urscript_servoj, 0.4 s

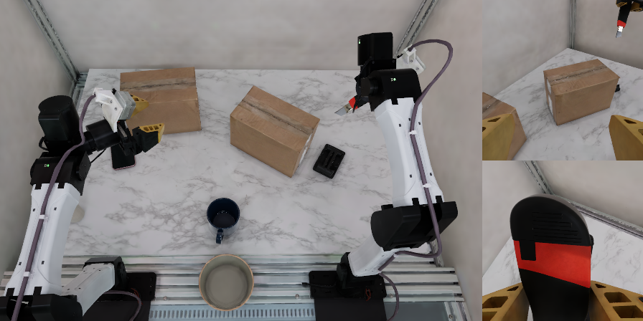R joints 7 94 110 -66 32 55, 401 -356 345, 59 -48 -65, -78 -56 -28, 39. L joints 4 61 60 -18 56 17, 298 179 360, 56 -81 -17, -82 -57 -1, 67. Camera -157 6 973, 49 -3 -87, -1 -100 3
servoj([0.1181, 1.6350, 1.9136, -1.1567, 0.5638, 0.9570]) # right
rq_move(149) # right
servoj([0.0655, 1.0570, 1.0476, -0.3196, 0.9768, 0.3000]) # left
rq_move(72) # left

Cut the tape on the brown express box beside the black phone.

servoj([0.2329, 1.7615, 2.0426, -1.0267, 0.6469, 0.7584]) # right
rq_move(255) # right
servoj([0.0639, 1.0550, 1.0605, -0.3583, 1.0003, 0.3157]) # left
rq_move(74) # left
